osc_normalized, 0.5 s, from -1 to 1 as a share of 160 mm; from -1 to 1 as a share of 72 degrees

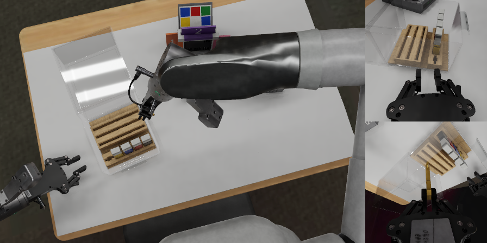R 388 36 194, 13 28 -95, -81 58 6, 7. L 324 235 66, 30 -89 -34, -95 -32 0, 22. Camera 116 32 1058, 24 -7 -97, -27 -96 0

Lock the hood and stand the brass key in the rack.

[-0.192, 0.467, 0.009, 0.006, -0.005, 0.363, 1.00, 0.000, 0.000, 0.000, 0.000, 0.000, 0.000, 0.36]
